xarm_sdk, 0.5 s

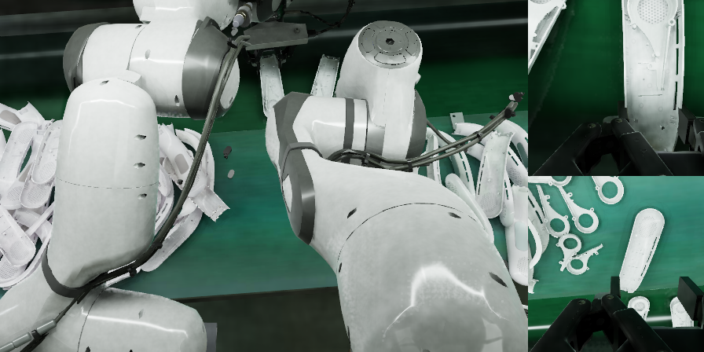R 357 -112 212, 23 0 -97, 2 100 0, 59. L 686 36 35, -10 -2 -99, -15 99 0, 48. Camera -96 11 939, 47 3 -88, 2 -100 -2
right.set_servo_cartesian([356.7, -111.6, 212.0, 179.9, 13.0, 178.7])
right.set_gripper_position(562)
left.set_servo_cartesian([686.3, 36.5, 35.1, -179.8, -5.8, -171.4])
left.set_gripper_position(455)

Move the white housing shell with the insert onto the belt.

right.set_servo_cartesian([356.8, -112.2, 212.6, 180.1, 13.1, 178.7])
right.set_gripper_position(564)
left.set_servo_cartesian([689.6, 38.6, 22.5, -180.3, -5.8, -172.8])
left.set_gripper_position(74)
